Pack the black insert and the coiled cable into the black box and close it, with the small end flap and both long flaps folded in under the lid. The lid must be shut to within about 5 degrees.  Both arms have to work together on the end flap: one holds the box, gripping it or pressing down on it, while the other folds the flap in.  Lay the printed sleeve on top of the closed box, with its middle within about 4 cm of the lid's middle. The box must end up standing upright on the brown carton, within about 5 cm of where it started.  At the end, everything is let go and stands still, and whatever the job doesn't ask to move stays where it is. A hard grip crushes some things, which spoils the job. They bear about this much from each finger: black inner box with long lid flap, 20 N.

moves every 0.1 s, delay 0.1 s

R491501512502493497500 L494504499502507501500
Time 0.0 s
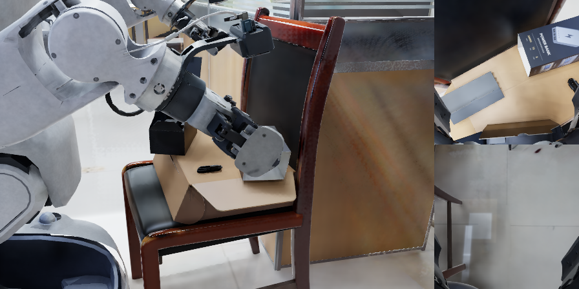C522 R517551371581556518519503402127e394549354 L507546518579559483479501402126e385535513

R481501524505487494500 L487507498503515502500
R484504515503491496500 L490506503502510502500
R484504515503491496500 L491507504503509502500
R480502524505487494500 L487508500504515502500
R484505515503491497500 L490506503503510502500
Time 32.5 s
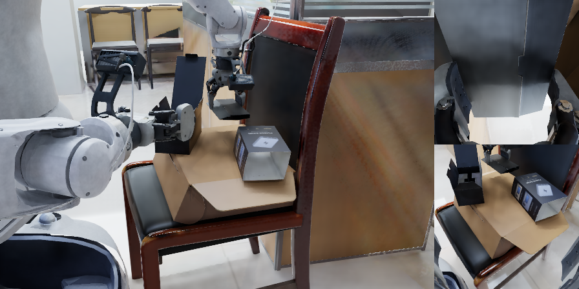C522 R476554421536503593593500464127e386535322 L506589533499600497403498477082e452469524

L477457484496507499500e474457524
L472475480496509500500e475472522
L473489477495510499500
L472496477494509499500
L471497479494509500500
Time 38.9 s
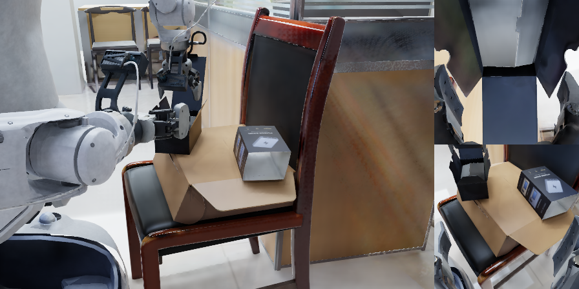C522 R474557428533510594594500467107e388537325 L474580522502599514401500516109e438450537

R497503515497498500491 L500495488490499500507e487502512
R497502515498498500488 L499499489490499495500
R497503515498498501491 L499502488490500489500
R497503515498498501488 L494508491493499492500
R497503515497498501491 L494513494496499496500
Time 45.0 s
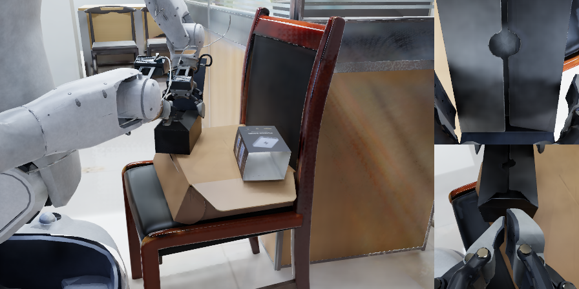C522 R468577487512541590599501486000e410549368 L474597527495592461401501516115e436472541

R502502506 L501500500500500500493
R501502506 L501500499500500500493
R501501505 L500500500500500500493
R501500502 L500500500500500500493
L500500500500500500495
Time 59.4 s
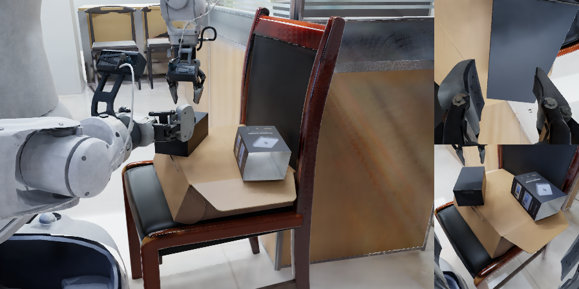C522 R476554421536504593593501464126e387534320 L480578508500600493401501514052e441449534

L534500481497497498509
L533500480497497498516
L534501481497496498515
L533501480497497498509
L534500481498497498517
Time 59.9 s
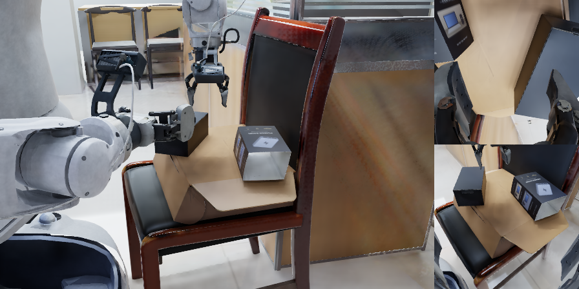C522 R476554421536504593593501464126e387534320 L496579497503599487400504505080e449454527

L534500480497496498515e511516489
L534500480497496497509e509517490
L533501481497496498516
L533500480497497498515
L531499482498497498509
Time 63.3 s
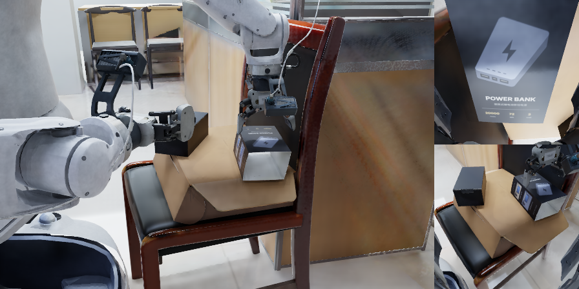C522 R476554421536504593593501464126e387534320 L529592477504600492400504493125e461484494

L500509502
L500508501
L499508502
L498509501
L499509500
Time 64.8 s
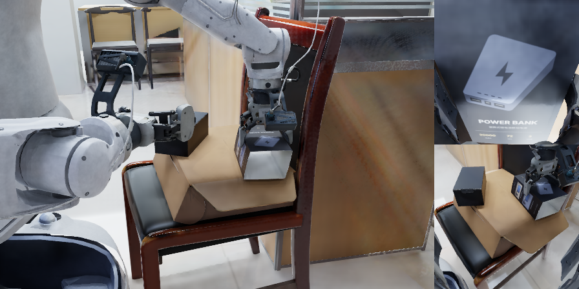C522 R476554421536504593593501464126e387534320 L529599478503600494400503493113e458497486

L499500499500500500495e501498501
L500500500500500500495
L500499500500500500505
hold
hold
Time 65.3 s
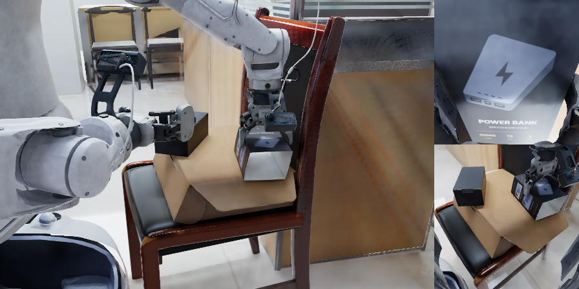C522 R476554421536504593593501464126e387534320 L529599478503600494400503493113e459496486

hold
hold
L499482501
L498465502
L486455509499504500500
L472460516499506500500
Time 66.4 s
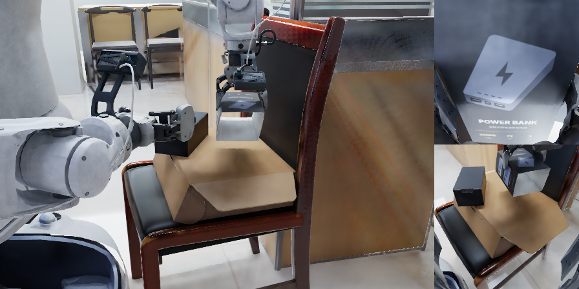C522 R476554421536504593593501464126e387534320 L514578488503600494400503502113e458461513

L474496517500506500500
L468496521499506501500
L479497513499504501500
L479499512500504501500
L474499516500506500500
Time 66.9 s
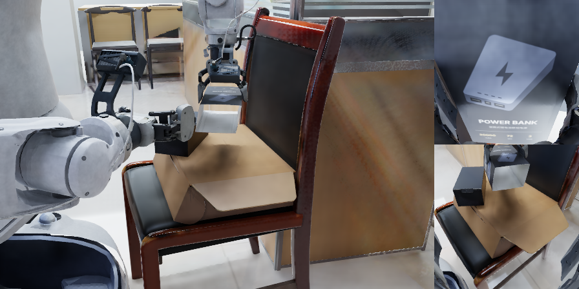C522 R476554421536504593593501464126e387534320 L503576496502600494401503511113e452455522

L468501521500506500500e479495528
L478500513499504500500e485498519
L479500510499504501500
L475499515500506500500
L471500518500505500500
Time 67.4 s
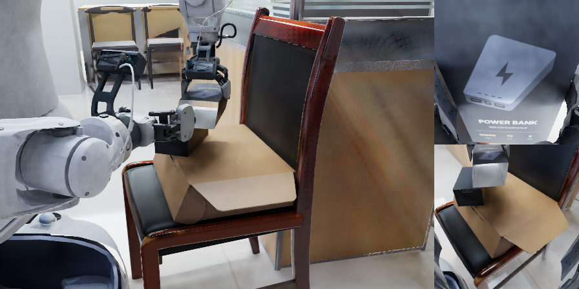C522 R476554421536504593593501464126e387534320 L491576504502600494402503521113e444452531

L478500512499503501500
L483502509499503501500
L485504509500503500500
L486505507500502500500
L489503505499502500500e491503509
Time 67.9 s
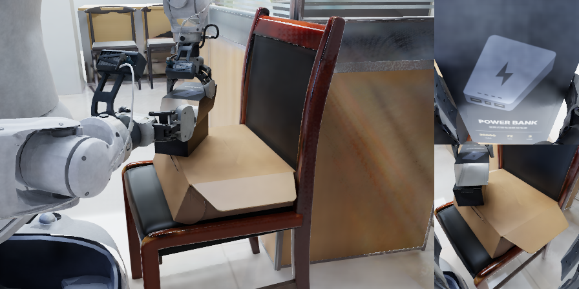C522 R476554421536504593593501464126e387534320 L481577511501600494404503528113e438451537

L491502504e492503508
L493502502499501500500
L495505500
L497507500
L497508500
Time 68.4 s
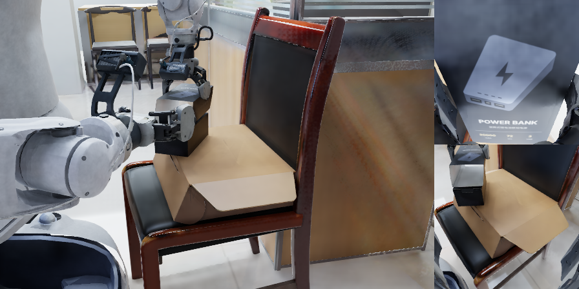C522 R476554421536504593593501464126e387534320 L479578512501600493405504530113e435452540

L499507499
L499504499
L499501498
hold
hold
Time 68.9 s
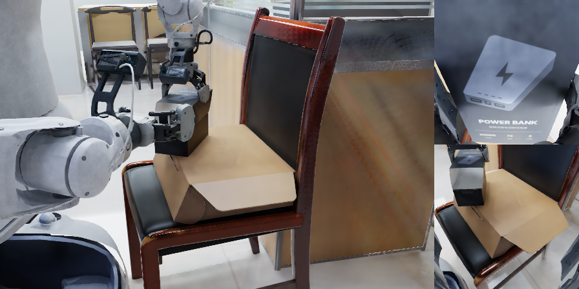C522 R476554421536504593593501464126e387534320 L478580513501600493405503530113e436453540

L500501499500500500514
L500501499500500500514
L499500499500500500510
hold
hold
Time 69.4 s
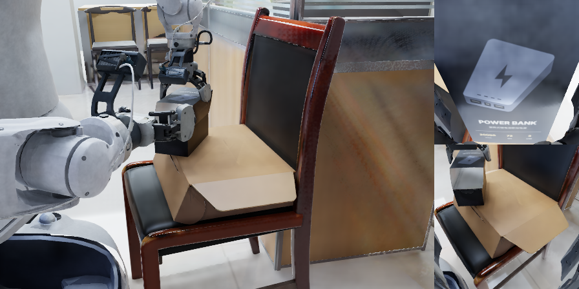C522 R476554421536504593593501464126e387534320 L478581512501600493405503530125e436453540

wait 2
L501489500
L500477500
L501469501497501501500
L501466503494501503500
L503467506490500503500
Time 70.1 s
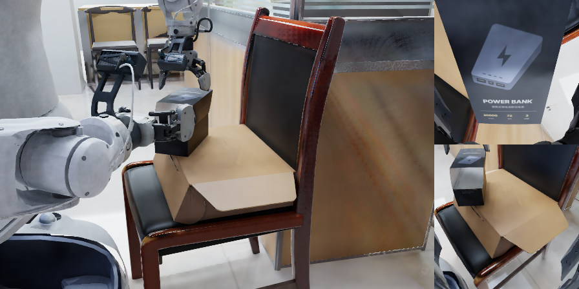C522 R476554421536504593593501464126e387534320 L478571512499599490405502530125e431449542

L505469507488499504500
L504471509487499505500
L505471509487500504500
L503483507493499502500e500490496
L502495504e505490493
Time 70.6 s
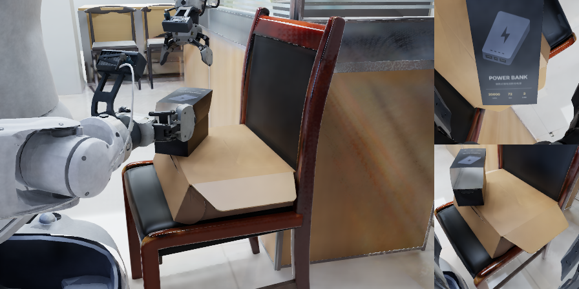C522 R476554421536504593593501464126e387534320 L479556514492594468405502531125e424446545

L498500503
hold
hold
hold
hold
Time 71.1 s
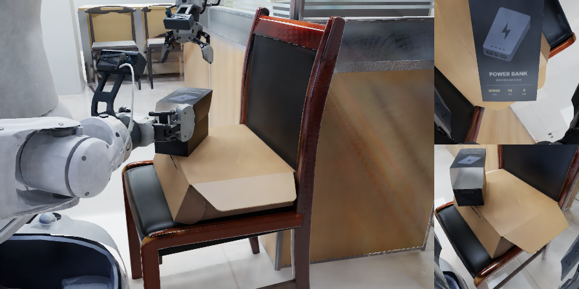C522 R476554421536504593593501464126e387534320 L479556515491594468405502530125e425444544

hold
hold
hold
hold
hold
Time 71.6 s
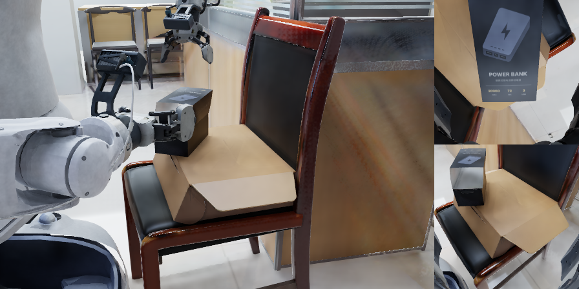C522 R476554421536504593593501464126e387534320 L479556515491594468405501530125e425444544

hold
hold
hold
hold
hold
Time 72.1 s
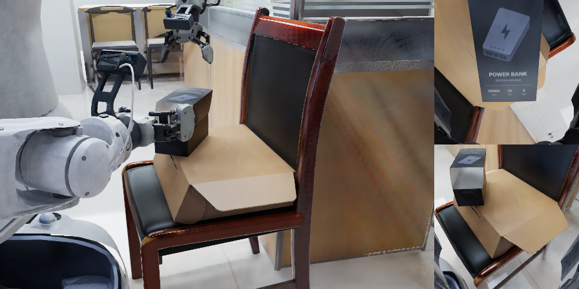C522 R476554421536504593593501464126e387534320 L479556515491594468405501530125e425444544

done
